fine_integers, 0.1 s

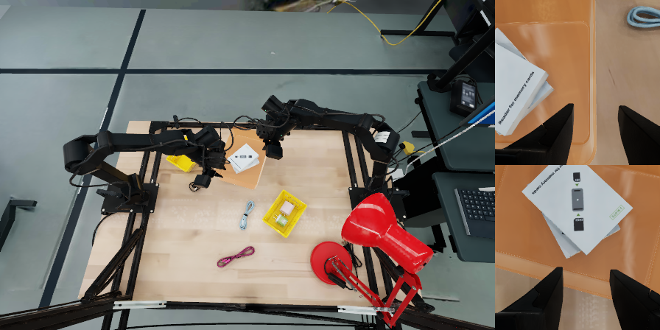R 205 -43 132, 0 42 -91, 100 -2 0, 29. L 88 127 110, -12 -53 -84, -96 28 -5, 29. Camera -262 14 928, 42 1 -91, 2 -100 0
20467,-4341,13219,-19987,-19640,-4356,2896,8779,12694,10970,15812,-21484,5127,2899

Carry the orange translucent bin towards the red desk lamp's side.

27711,-4264,11734,-21992,-17487,-4429,2964,8806,12709,10970,15829,-21472,5128,2958
